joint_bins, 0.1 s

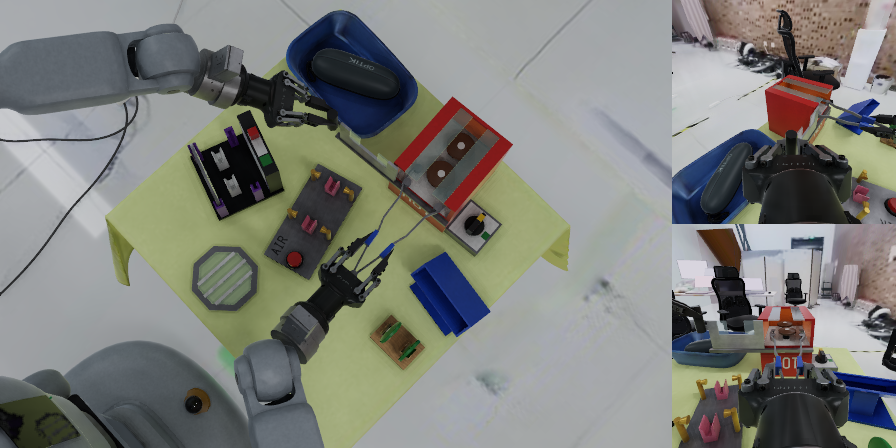R joints -30 53 -48 101 59 3 56, 597 -91 120, 95 8 -29, 9 -100 -1, 43. L joints 0 -39 54 -76 -67 17 23, 681 113 181, 54 -66 -53, -77 -63 0, 19. Camera 361 -228 1448, 15 16 -98, 72 -69 0

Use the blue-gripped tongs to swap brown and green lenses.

129 130 129 125 129 127 126 99 128 128 128 128 128 128 128 32
